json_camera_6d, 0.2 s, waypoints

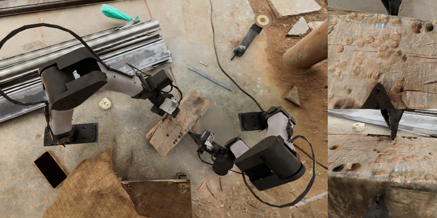R 121 113 743, -80 -50 32, 58 -79 22, 0. L 38 25 735, 57 59 57, -59 78 -22, 0. Camera 828, 4 -24 -97
{"right": {"position": [0.121, 0.113, 0.743], "rotation": [-0.143, -0.365, -0.920, 0.577, -0.786, 0.222], "gripper": 0.000}, "left": {"position": [0.038, 0.025, 0.735], "rotation": [0.570, 0.206, -0.795, -0.587, 0.780, -0.219], "gripper": 0.000}}

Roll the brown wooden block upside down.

{"right": {"position": [0.112, 0.091, 0.715], "rotation": [-0.005, -0.410, -0.912, 0.641, -0.702, 0.312], "gripper": 0.000}, "left": {"position": [0.010, 0.023, 0.754], "rotation": [0.665, 0.211, -0.717, -0.552, 0.785, -0.281], "gripper": 0.000}}
